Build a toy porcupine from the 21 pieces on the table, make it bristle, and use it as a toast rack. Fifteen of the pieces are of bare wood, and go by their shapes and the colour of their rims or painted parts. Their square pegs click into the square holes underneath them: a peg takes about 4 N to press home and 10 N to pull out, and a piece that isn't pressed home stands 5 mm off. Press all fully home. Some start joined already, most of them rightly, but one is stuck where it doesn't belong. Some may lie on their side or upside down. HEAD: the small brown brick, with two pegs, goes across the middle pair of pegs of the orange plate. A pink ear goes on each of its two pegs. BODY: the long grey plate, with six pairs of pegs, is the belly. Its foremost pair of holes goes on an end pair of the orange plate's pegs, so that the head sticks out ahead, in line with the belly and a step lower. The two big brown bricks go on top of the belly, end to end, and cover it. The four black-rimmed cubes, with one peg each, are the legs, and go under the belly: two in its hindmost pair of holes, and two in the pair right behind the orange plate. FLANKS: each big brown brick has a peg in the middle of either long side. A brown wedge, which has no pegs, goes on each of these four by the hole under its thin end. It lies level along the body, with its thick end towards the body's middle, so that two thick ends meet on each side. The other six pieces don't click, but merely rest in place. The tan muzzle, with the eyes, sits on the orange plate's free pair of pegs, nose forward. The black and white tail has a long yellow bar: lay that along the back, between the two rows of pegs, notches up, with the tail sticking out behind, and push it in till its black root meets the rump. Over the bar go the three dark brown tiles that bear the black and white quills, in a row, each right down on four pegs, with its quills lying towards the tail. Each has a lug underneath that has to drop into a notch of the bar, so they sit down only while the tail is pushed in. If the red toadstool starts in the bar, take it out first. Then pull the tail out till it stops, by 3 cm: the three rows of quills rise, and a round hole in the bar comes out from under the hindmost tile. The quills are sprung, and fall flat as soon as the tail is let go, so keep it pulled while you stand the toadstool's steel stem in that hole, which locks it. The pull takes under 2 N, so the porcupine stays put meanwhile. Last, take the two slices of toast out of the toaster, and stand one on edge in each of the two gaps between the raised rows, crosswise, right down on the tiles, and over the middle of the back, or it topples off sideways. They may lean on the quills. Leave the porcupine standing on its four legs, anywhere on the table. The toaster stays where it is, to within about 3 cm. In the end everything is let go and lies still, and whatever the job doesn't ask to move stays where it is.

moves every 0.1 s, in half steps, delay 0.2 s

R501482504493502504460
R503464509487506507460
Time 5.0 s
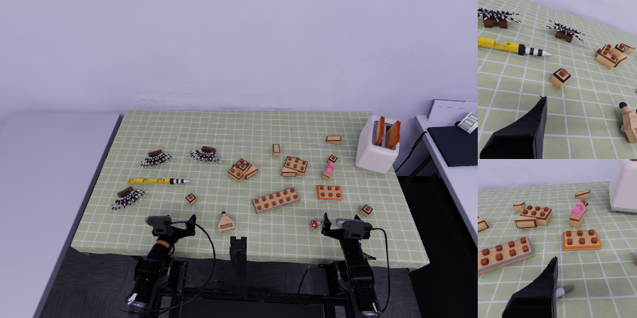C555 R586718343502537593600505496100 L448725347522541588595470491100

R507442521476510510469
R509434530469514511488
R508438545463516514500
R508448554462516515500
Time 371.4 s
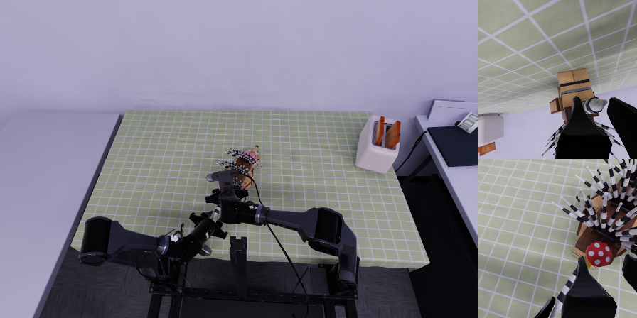C555 R484710365482575564598507520043 L471732350524565572412484544031

R550442494497498503495 L479472484492502463500
R558448508496500501500 L480486494491502459500
R565460524494502497500 L484496501488496456500
R569466533494506497500 L491500506486494455500
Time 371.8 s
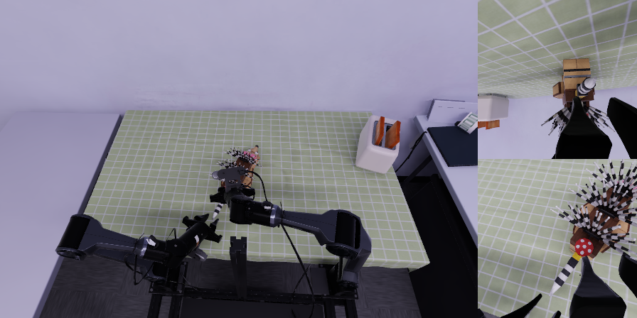C555 R489698362477574564597511522035 L469725345535562570411500545031

R570474538493506496500 L496500513486488455500
R572478539493506496500 L497500517486484455500
R573482541493506496500 L495504524482480456500
R570484541493506496500 L494508525479478459500
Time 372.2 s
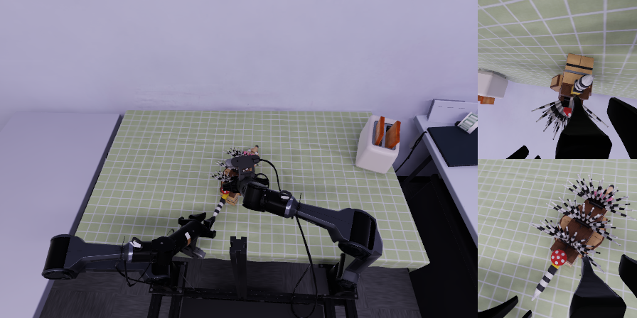C555 R500691368480575563598511518035 L467726347546557568411524539031

R570486541493506496500 L494510528476476461500
R570488541494506494500 L491516528474476464500
R570488538494506494500 L487518530471476467500
R570488538494506497500 L485520528469478466500
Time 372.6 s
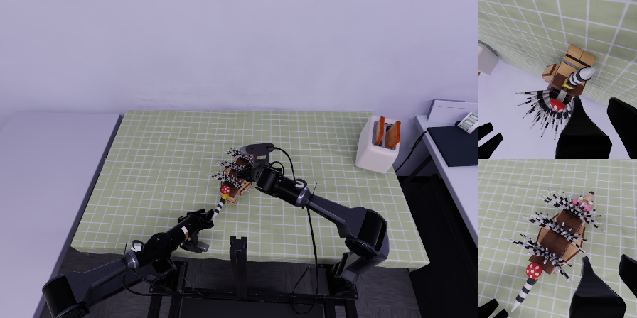C555 R512688376485577562599509513035 L466727352548554570415547523031

R570490538494506497500 L485516528468480464500
R570488538494506497500 L485512528469480463500
R569488536496504499500 L485502531472480460500
R569488536496504499500 L481498535475480460500
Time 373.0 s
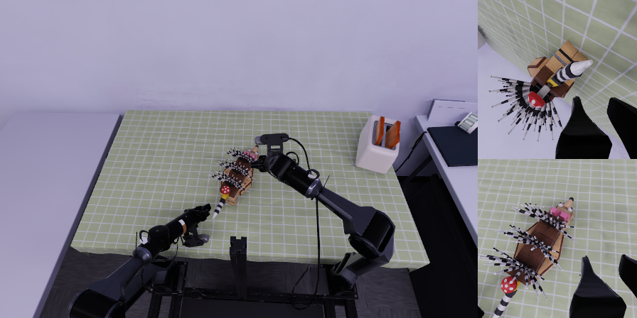C555 R526687384491579561600506507035 L462731357548557566424564500031

R570484535497504500500 L477492536477480459500
R569484536499504501500 L475490538475482457500
R567482535500504500500 L473490541477484456500
R567480535501504501500 L470490543477486456500
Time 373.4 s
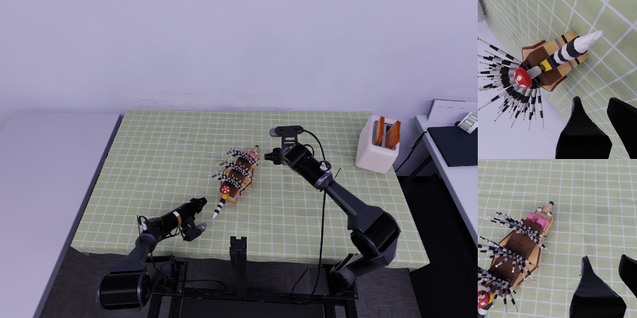C555 R537686389495581558600504503035 L459732361551557564437576483031

R567480535503504503500 L474498553477492459500
R569480533503504503500 L479506562475498460500
R567480535504504501500 L489506544483500471500
R567480535504504501500 L497500520492498483500
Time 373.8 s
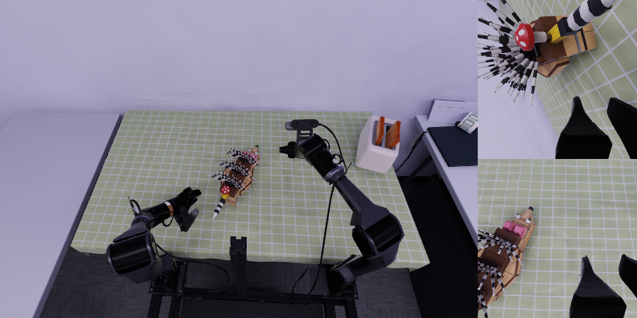C555 R551686394499582557600502498035 L455733369560553560457584468031

R569482533504504501500 L503496503497498491500
R569484533504504501500 L503496500
R570486532506504500500 L501496501
R570488532506504500500 L501496501
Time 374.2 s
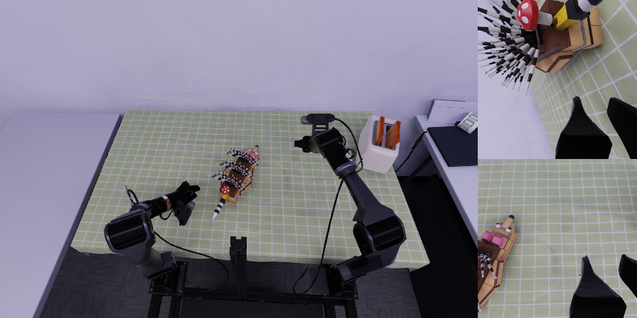C555 R564684398503582557600501493035 L455734373564552557463586464031

R572490534506504500500 L500496500
R572492534506504500500
R573492532506504500500
R575492531506502500500
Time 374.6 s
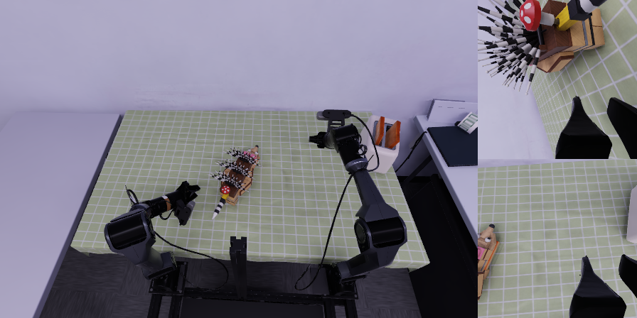C555 R578683401507582557599499489035 L455734373564551557464586464031

R576492529507504499500
R575494528507504499500
R576494527507504499500
R577496528508504500500
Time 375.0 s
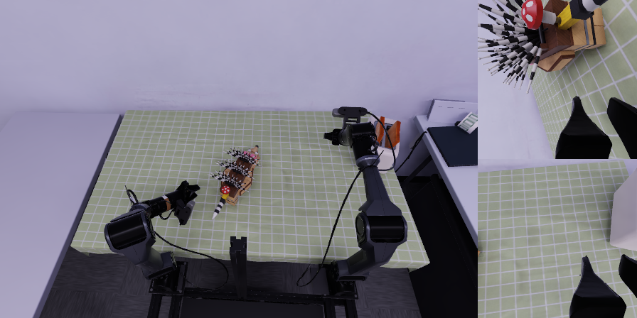C555 R591683404510582557599498485035 L455734373564551558465586463031

R577496528510504499500
R579498527509504497500
R579500527509504497500
R580500528509504497500
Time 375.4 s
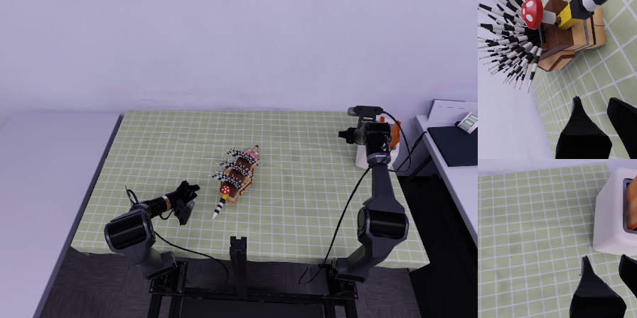C555 R605684406514581557598497480035 L455734373564550558465586463031

R580504528509504497500
R580506528509504497500
R579512529509504497500
R577516534510504496500
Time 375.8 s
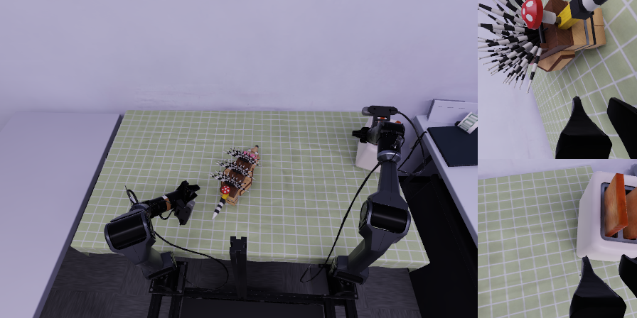C555 R619687408518580557597495477035 L455734373564551558465586463031

R552508528509502497500
R543510530509502497500
R539510532509502497500
R541510533509502497500
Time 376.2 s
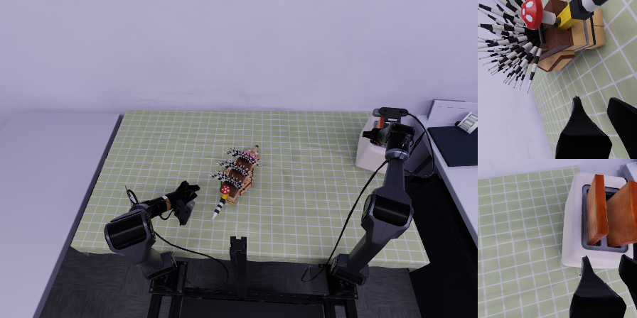C555 R630691410521579557596493474035 L455734373564551557465586463031

R529506527507502499500
R522504526508500500500
R518504527508500500500
R518504527508500500500
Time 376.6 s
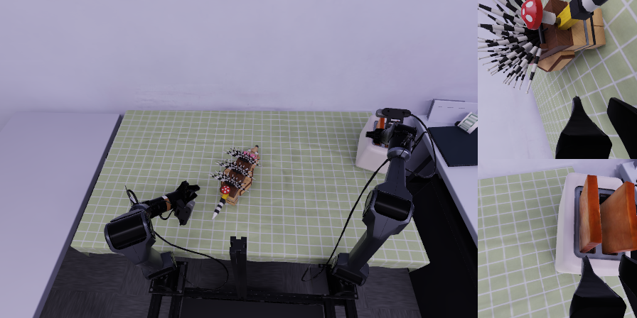C555 R635694413522579557596493472035 L455734373564551557465586463031

R515504527507500499500
R512502524507500499500
R512500524507500499500
R514500523507500499500
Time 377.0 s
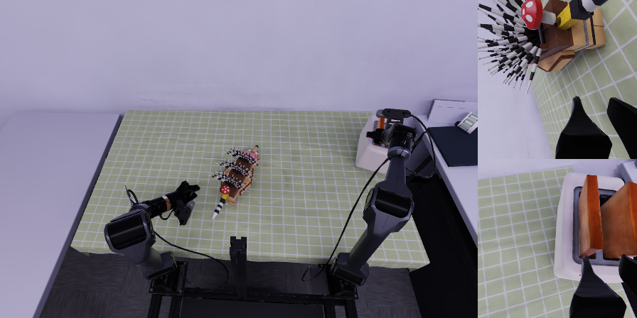C555 R637697415522579557596493472035 L455734373564551557465586463031

R514498523507500499500
R512496519507500499500
R510492516507500499500
R508490514507500499500
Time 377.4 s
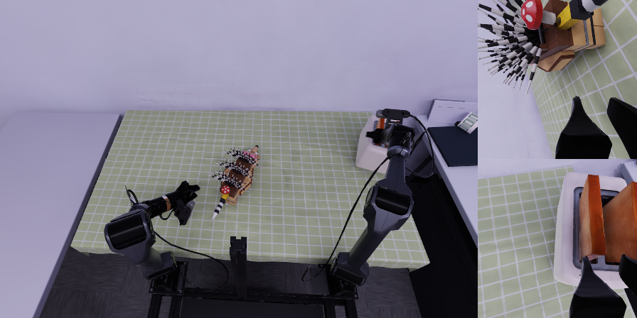C555 R638699417523579557596493472035 L455734373564551557465586463031

R507488513507500499500
R507488513507498499500
R507488513507498499500
R504490510506500500500
R501496507
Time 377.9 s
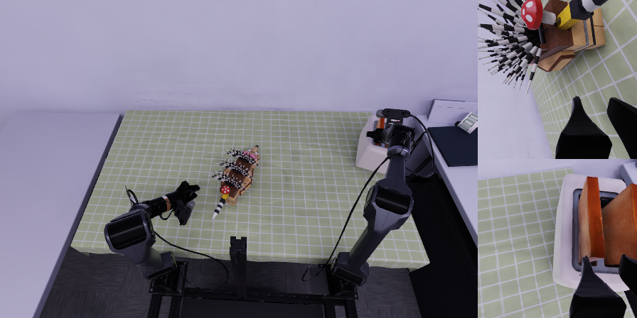C555 R638699417523578558596493472035 L455734373564551557465586463031

hold
hold
hold
hold
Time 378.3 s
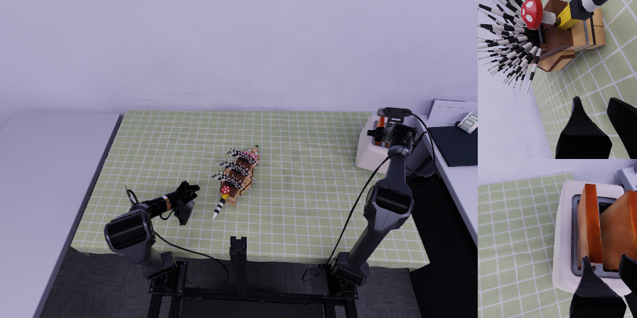C555 R639698418523577559596493472035 L455734373564551557465586463031

hold
R494504511501504504500
R488508522504508507500
R487508521504508507500
R491514520501504504500
R497516517
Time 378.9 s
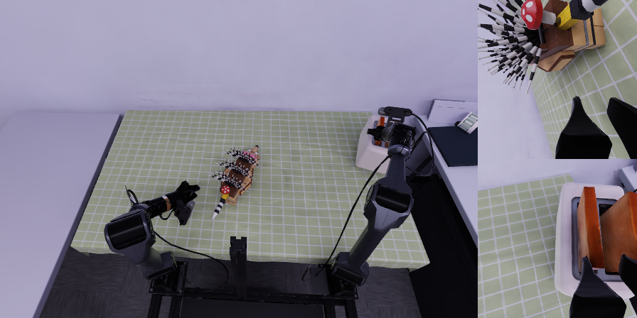C555 R639698420523577560595496469035 L455734373564551557465586463031

R501516516
R501512510
R501510510
R503510511
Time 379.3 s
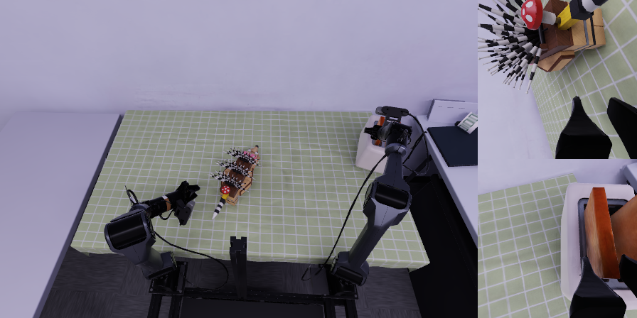C555 R638701423521577560595498468035 L455734373564551557465586463031

R503510511
R501510510
R500508508
R500504506
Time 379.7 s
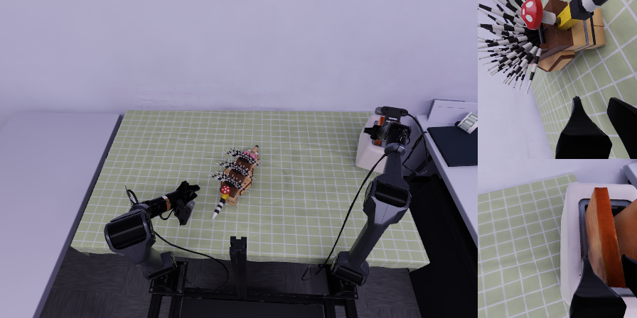C555 R639703424522577560595498468035 L455734373564551557465586463031

hold
hold
hold
hold
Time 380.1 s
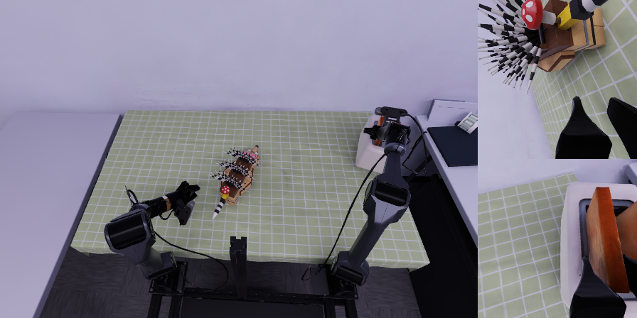C555 R639704425522577560595498468035 L455734373564551557465586463031

hold
R500500500499500499466
R500500500500500500466
R499500499500500500481
R499502499500500500491
R499502499500500500491
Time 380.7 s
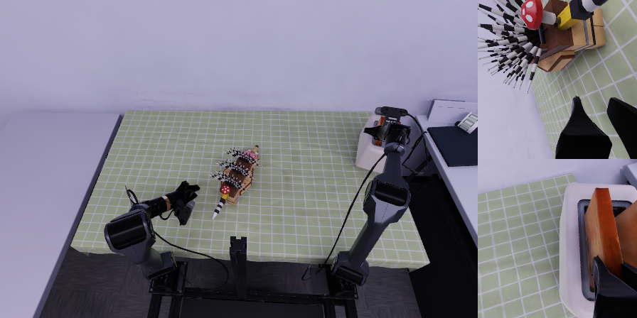C555 R640704425522577560595498468010 L455734373564551557465586463031

R499502499500500500491
hold
hold
hold
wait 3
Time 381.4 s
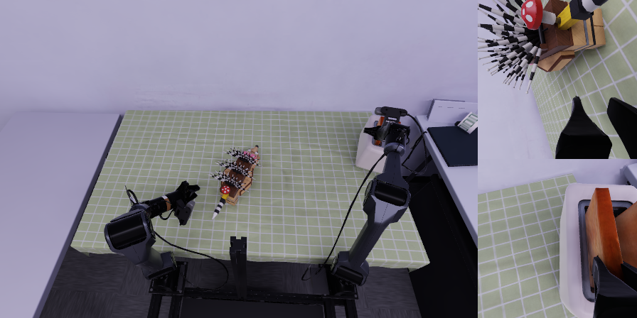C555 R639704425522577560595498468010 L455734373564551557465586463031

R499488499
R499478499
R497450500
R497426500
R497412500
R496414499
R484428504497496500491
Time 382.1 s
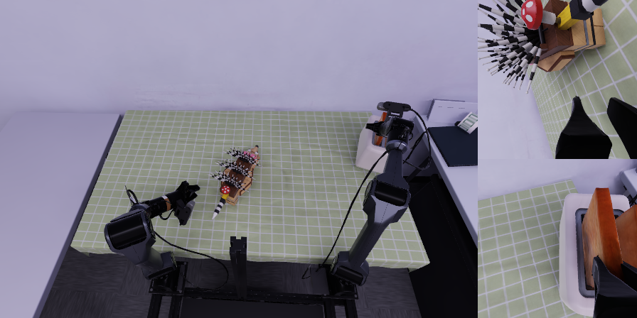C555 R639696425523576561595497468010 L455734373564551557465586463031

R472440508497492500491
R449456513499484499491
R432468516499478499491
R422478517499474499491
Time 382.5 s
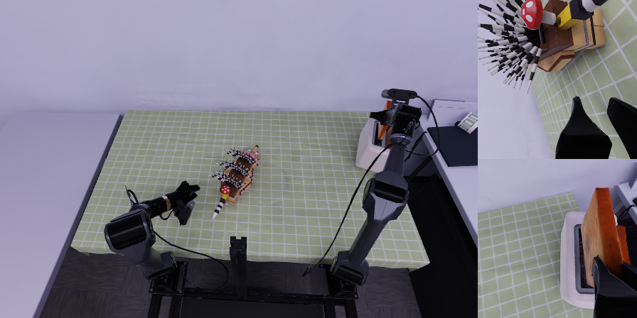C555 R637682427522575562595497470010 L455734373564551557465586463031

R415478516500472500491
R411478511500472500491
R409474507501472501491
R409472502503472500491
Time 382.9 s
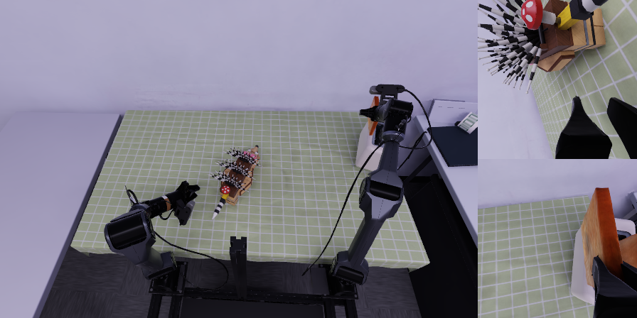C555 R625680429515576563598495482010 L455734373564551557465586463031

R409474499503472503491
R408480494501472501491
R407484493500474503491
R408486489500474503491
